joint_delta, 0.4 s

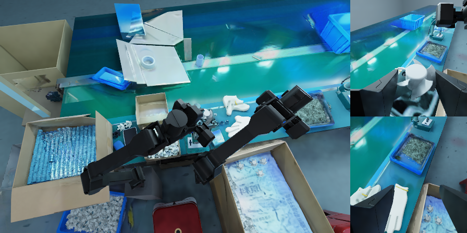R joints -60 77 102 -65 0 1, 167 -460 380, 38 -67 -63, -87 -49 -1, 56. L joints -68 65 78 -30 -11 -3, 167 -155 398, 53 -80 -29, -83 -55 0, 40. Camera -123 -30 966, 46 -2 -89, -6 -100 -1

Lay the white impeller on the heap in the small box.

R500500500500500500499 L435441614327432479495
